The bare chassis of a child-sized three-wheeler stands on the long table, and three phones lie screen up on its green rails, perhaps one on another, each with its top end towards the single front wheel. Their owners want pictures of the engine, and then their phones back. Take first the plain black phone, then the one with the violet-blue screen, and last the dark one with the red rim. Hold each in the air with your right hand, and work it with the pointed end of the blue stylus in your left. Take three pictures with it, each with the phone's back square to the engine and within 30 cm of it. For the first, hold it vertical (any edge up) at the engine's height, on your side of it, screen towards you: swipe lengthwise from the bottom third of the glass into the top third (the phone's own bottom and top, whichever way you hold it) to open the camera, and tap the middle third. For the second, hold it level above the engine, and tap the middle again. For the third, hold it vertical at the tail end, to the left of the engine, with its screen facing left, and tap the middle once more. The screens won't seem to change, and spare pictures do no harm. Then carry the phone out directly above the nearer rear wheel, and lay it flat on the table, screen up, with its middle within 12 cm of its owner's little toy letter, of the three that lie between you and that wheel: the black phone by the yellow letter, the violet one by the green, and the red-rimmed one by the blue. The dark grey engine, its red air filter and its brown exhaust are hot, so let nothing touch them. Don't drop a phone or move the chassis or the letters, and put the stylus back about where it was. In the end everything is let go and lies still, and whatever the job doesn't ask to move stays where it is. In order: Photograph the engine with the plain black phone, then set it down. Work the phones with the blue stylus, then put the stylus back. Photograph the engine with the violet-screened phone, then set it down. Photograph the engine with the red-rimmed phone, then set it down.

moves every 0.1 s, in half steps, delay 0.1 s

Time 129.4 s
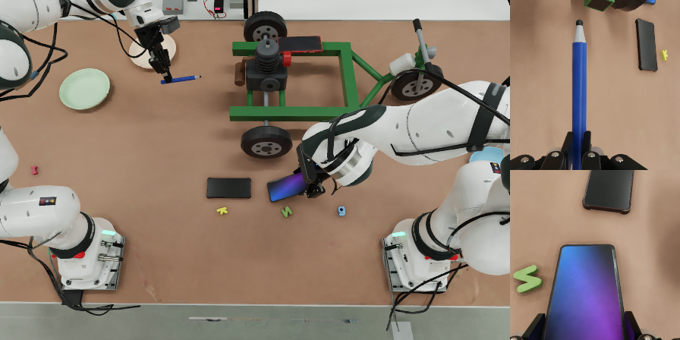C567 R538746337453588492482500598077e605591302 L427713418526581447496446416012e369613350

R505562524 L506500500
R505558524 L506500500
R505548522 L504500501
R503540522 L504502501
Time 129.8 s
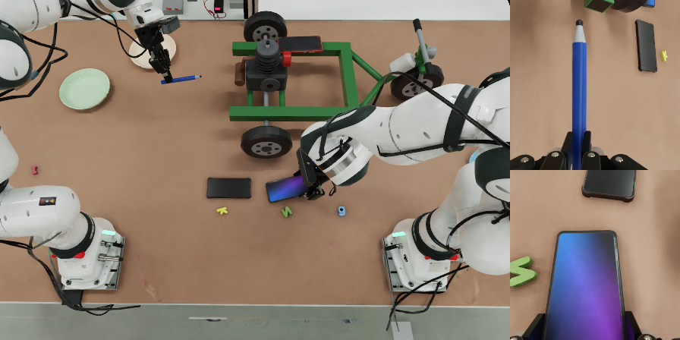C567 R539752337454588491482500598077e599594303 L428713418527581447496446416012e369613350

R500532521
R500526521
R500522521
R500520521
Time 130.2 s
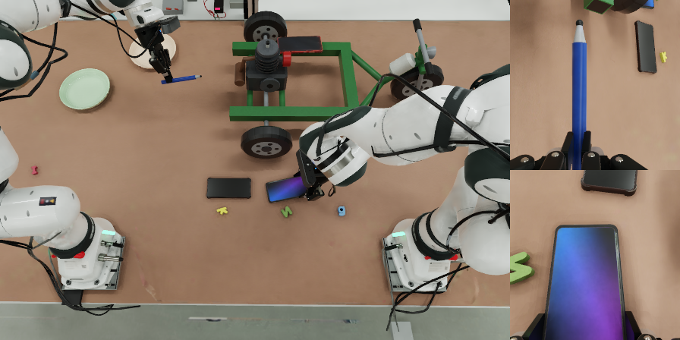C567 R539754337454588491481500598077e596595304 L428713418527581447496446416012e369613350

R500520521
R500520521
R500520521
R501516516
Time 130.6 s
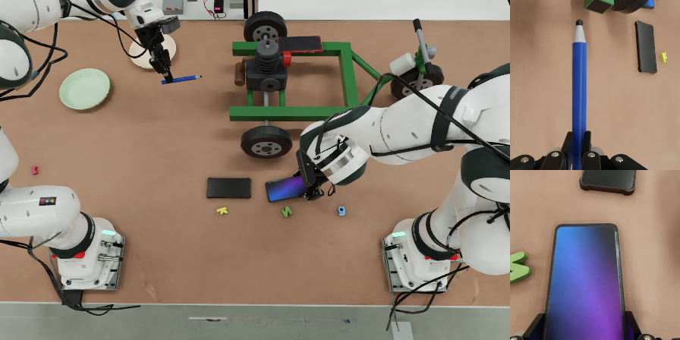C567 R539755338453588491482500598077e595596305 L428713418527580447496446416012e369613351

R502510512
R501504504
hold
R501496497
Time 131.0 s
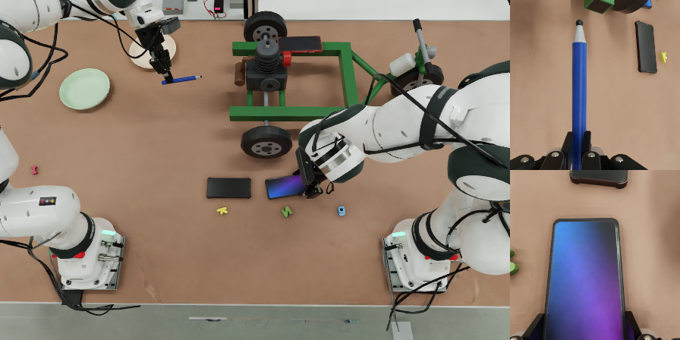C567 R539757340454588492482500598077e593597306 L428713418527580447496446416012e369613351

R501494496
R501494496
R501494496
R501494496
R501494496
R501494496
R501494496
R501494496
R501494496
R501494496
R501494496
R501494496
R501494496
R501494496
R501494496501500502514
R499494496501500502513
R499494496501500502513
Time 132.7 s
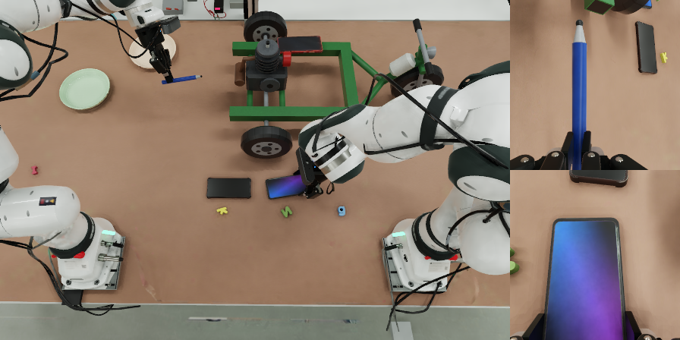C567 R539757340454588492483500599080e593597305 L428713418527581447496446416012e369613351

R497494499501498502507
R504492501
R507490502
R513476507
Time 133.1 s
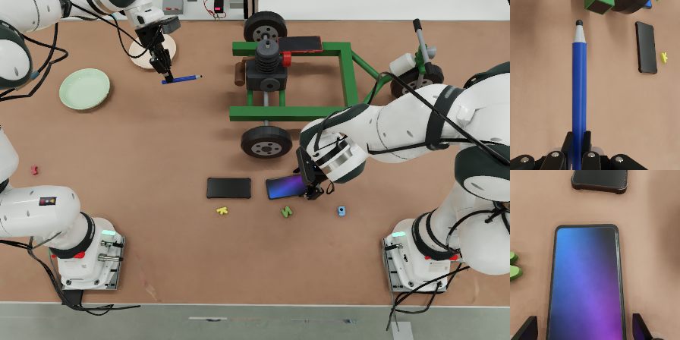C567 R539755340453588492483500599089e595596305 L428713418527581447496446416012e369613351

R516462510
R520440529501500502500
R524420549502502506500
R526406588504506513500
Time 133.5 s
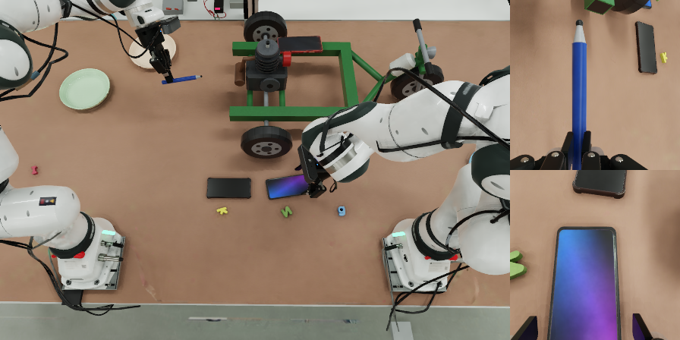C567 R540749342453588494482497598089e603593304 L428713418527580447496446416012e369613351

R529398614506508519500
R531398639507508521500
R530402650505508522500
R527412653502506520500
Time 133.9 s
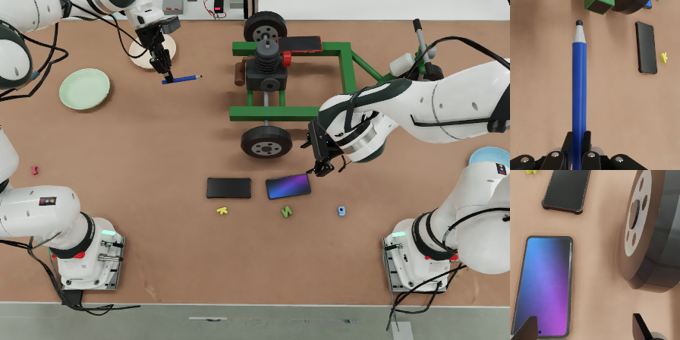C567 R543736358446584500484490598089e615589305 L428713418527580447496446416012e369613351

R522420659502506518500
R519432668500506515500
R519442674500504513500
R523458681497504509500
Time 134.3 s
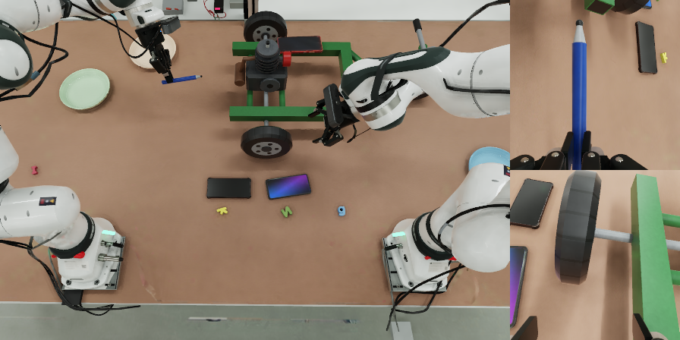C567 R548720383435576505489484598089e624588307 L428713418527580447496446416012e369613351

R529476686495502504500
R536500694491502499500
R539520697487502493500
R542538701483500493500
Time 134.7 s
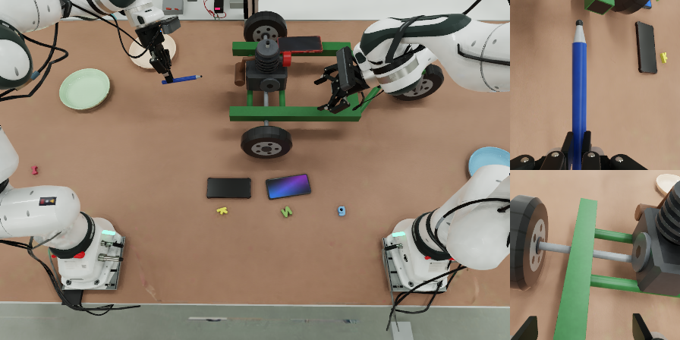C567 R552709408429570508493482598089e621590313 L428713418527580447496446416012e369613351

R544550700481500491500
R550562700477498493500
R554572699475498495500
R554578693474498498500
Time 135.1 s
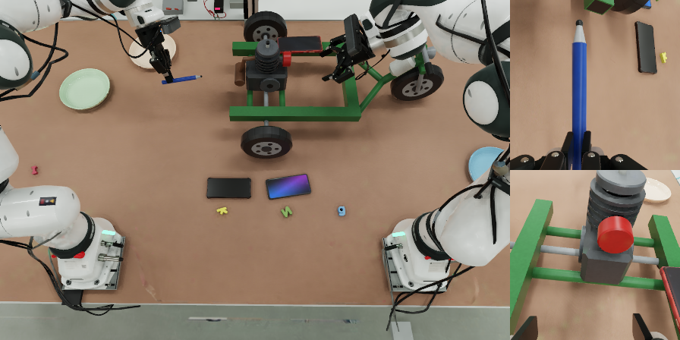C567 R557706431426567506495486599089e612597327 L428713418527580447496446416012e369613351

R550584686475498501500
R540586670475496506500
R531586658476496512500
R522584631479496513500
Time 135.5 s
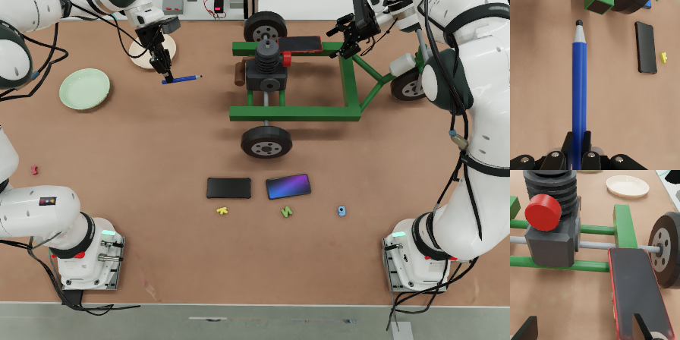C567 R565709459422563502496492600089e610614348 L428713418527580447496446416012e369613351

R517580608481498512500
R509576575484498509500
R503568549485496505500
R500562525486496502500
